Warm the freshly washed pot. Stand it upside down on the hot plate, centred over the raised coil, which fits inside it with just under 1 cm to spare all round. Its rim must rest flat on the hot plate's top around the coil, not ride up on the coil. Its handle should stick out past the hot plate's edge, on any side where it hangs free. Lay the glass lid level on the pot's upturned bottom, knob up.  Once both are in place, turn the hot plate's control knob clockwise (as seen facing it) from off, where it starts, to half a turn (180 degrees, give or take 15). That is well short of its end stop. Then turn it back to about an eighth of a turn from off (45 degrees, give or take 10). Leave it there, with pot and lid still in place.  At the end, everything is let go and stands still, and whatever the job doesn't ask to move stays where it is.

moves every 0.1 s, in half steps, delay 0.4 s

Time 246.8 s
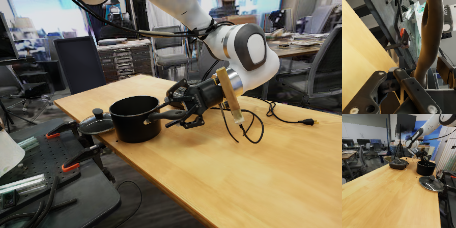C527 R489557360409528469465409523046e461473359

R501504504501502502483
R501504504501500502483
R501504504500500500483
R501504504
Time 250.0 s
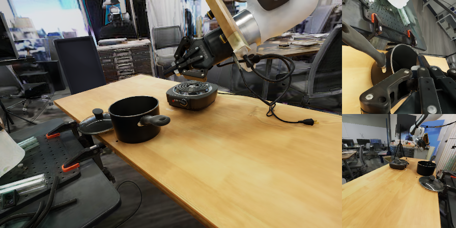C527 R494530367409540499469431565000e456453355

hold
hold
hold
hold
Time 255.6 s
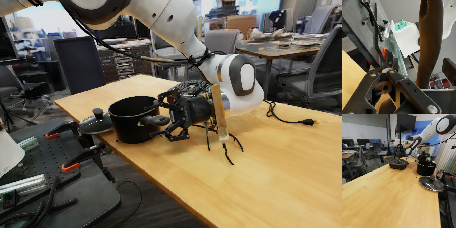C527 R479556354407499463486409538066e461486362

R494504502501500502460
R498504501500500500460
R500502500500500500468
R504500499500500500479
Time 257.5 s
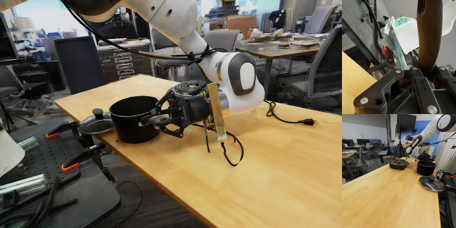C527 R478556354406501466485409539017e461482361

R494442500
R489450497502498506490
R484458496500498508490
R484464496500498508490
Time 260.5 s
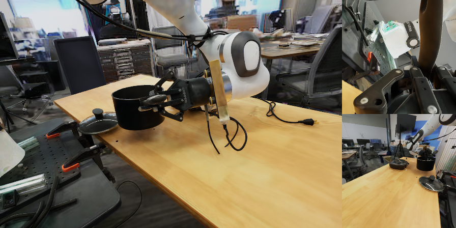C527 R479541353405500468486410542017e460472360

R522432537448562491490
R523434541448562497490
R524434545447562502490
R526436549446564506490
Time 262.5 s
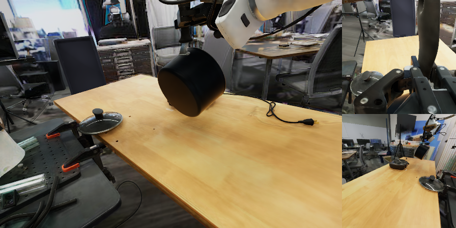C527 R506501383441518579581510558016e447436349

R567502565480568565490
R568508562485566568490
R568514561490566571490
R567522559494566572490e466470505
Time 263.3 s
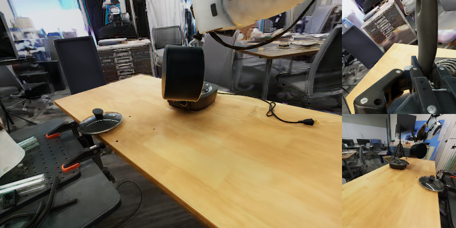C527 R524505402481518596579561504016e439429355

R561558544514560577490
R560572538519558578490
R558586532523556577490
R555600527526554576490
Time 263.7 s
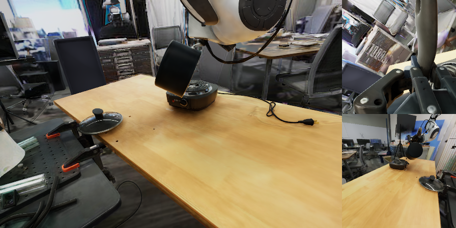C527 R533511411502515599557581487016e438428358

R551608522531554577490
R545606513531548570490
R538600504532544566490
R533584493529538556490
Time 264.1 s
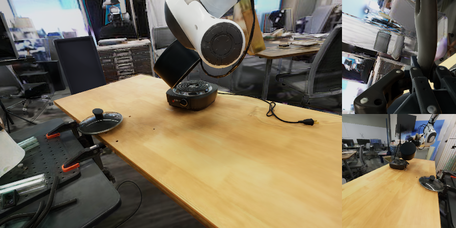C527 R539521419522510597527595484016e439431361

R529570486527532549490e530532490
R526552483523526541490e524522483
R526538481520522536490
R524522483514518529490
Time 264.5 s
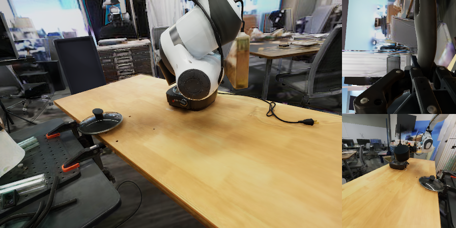C527 R543536424539505592499600495016e443438366

R523512486511514524490
R522508490510512520490
R520508490508512521490
R520508490508510521490
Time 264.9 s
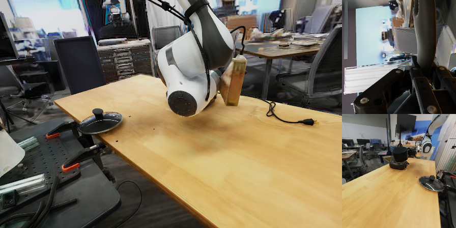C527 R544544423546503589487599504016e446442366

R520508489508510521490
R516506490507508517490
R511502493506506513490
R505502497504504507490
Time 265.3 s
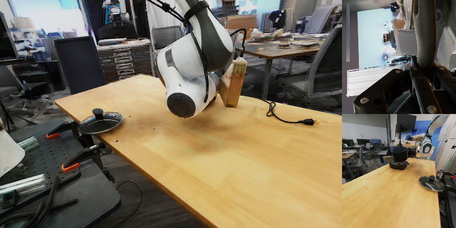C527 R544544423547502588486599505016e446443365

hold
hold
hold
hold
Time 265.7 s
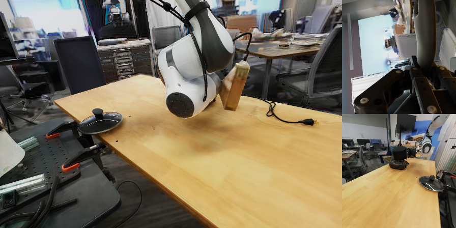C527 R547545422551503586479597508016e447443365

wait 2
R499500504501500496490
R501502510504500491490
R501504512503500489490
R499508513503498487490
R500524508503498487490
R501536504503498489490
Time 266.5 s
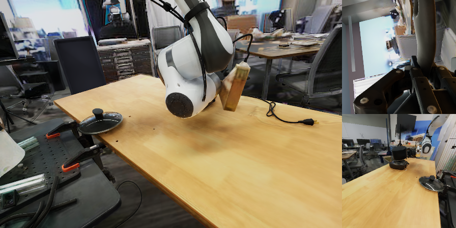C527 R547545422551503586478597510016e447443364

R502542501504498491490
R502542499504498491490
R502532501504498491490
R502522501504498491490
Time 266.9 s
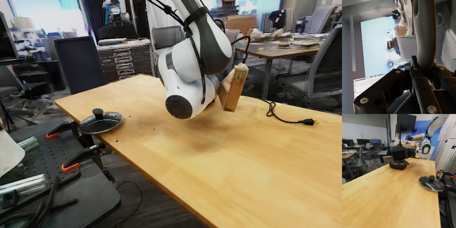C527 R547547423552502585480597510016e448444365

R502524501493496489490
R504530501484496486490
R504536501473494484490
R502548501464494483490
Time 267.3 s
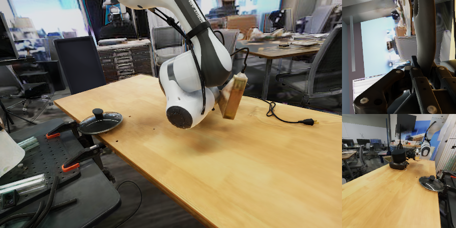C527 R547553423552502585480598510016e450449366

R501562502458494482514
R496572499452492482509
R492566500459492484513
R491552505470492487505
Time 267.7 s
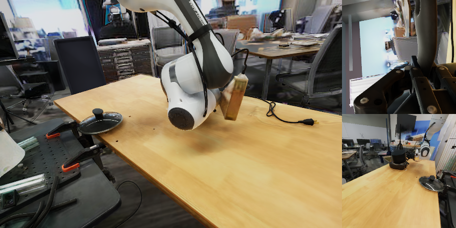C527 R548554423552503585483598507016e450450367

R494536510481492491513
R497530513485492491509e504516507
R497528513485492491527
R495528512487492491519
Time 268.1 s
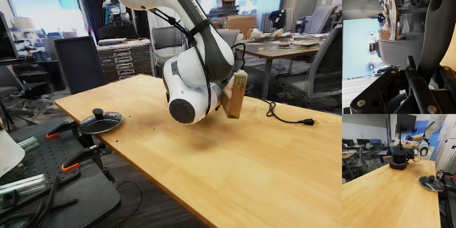C527 R549559424553513584487599493028e449450369

R491528506488492493540
R487528499488492493535
R487528497488492493526
R487526497488492493516
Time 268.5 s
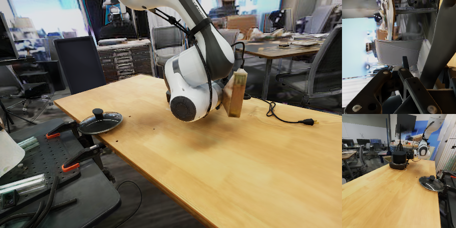C527 R550560425553515584487599490047e449451370

R487526497490492492506
R489524497490492492500
R489524497490492492500
R489524497490492492500
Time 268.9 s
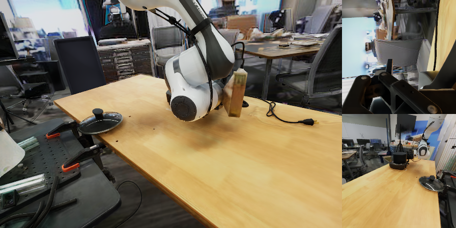C527 R550560426552515584488599490085e449451370

R491520498490494494500
R495514497495496495500
R499506498
R500506500
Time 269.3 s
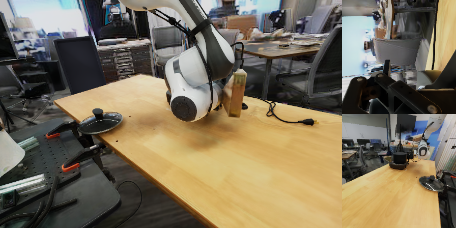C527 R549561426551516584489599488088e449451370

R499506498
R500506500
R498504501
hold
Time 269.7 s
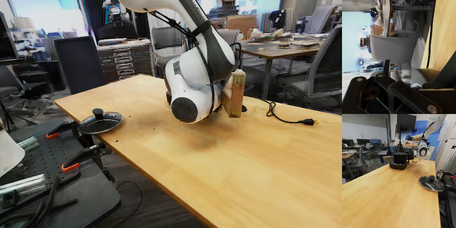C527 R549563425550517585492599485088e450452370

hold
hold
hold
hold
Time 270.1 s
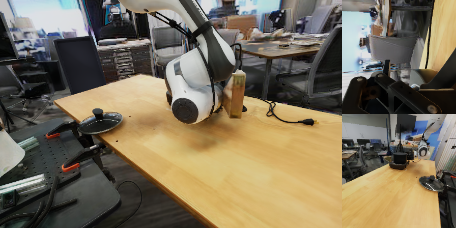C527 R549564425550517585492598485088e450452370

hold
R489498490
R481498476
R468498457
R457496441
R450490435497494503500
R445478434493486504500
R426462433481466507500
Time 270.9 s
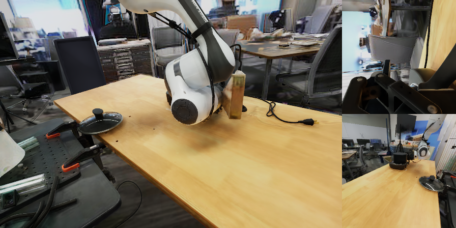C527 R548564424550517585491598485088e450452370

R408448434473448509500
R382438438464432512478
R363434443457424511478e449406470
R338438458452416505481e433402483
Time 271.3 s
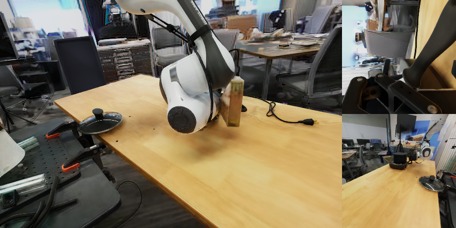C527 R542567416544521587491598480088e450450368

R321440471450410499492
R309446483449406489500
R302450489450402482500
R302456495455400471500
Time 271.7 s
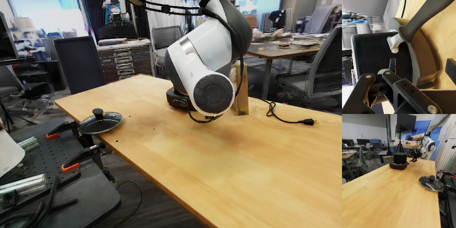C527 R526562406508541591500591459069e446442365

R304462494459398463500
R304464496467398455500
R304464494474396451500
R303466497486394448500
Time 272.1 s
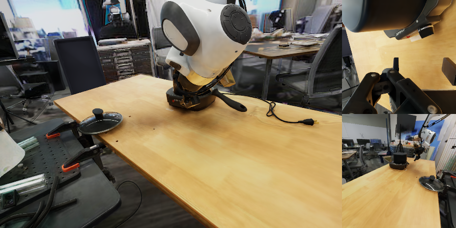C527 R499557403466564569530576443065e435430366

R301466499494390446500
R305470500502390446500
R309474505508388446500
R326480507515394448500
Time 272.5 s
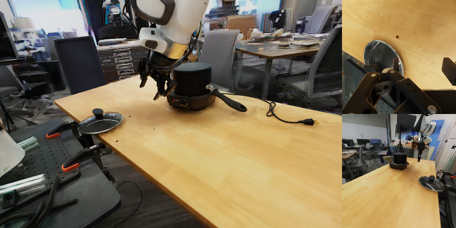C527 R472554402453584527573554458065e417418366

R345484508520400451500
R381492505523416461500
R409496501523430469500
R442498499519450478500
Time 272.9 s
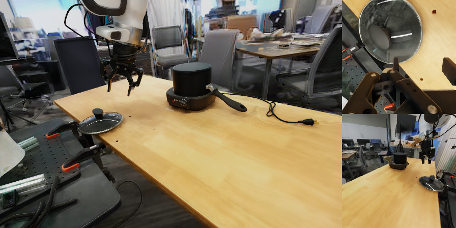C527 R446553403470595496595530510065e400408352

R465500499516464483500
R480500501513476488500
R490498501511482493500
R494496500509488495500
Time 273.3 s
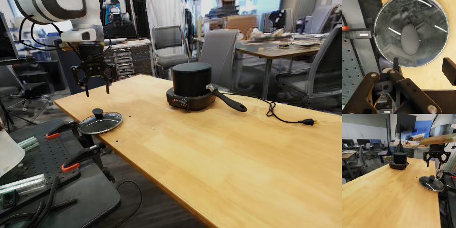C527 R429554404492599493584510553065e392405339

R498492499508494498500
R498492499508496498500
R498492499508498498500
R498492499508498498500
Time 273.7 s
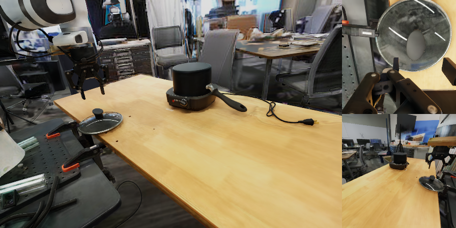C527 R426555404499600496577504564065e390404336

R497492497506498498500
R497492497
R498494499
hold
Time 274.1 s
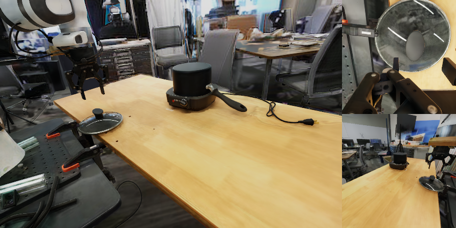C527 R426555404499600497576503565065e390404336

hold
hold
R502504501
R502504501
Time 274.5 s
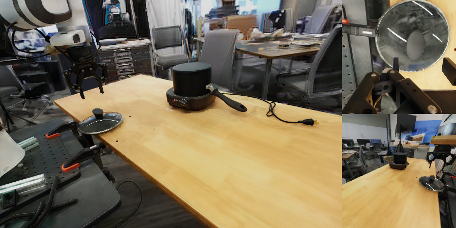C527 R425554404500600499575501566065e389404333

R502504501
R502504501
R502504501
R502504501
R502518501
R502534501500504500500
R502560499498506501500
R499582498498510501500
R499588498496512501500
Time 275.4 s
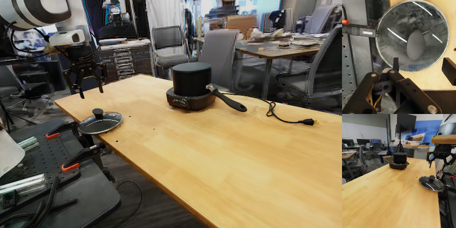C527 R425554404500600500575500566065e389404333

R500588500496512501500
R499576502496508501500
R500562506496506501500
R503546510
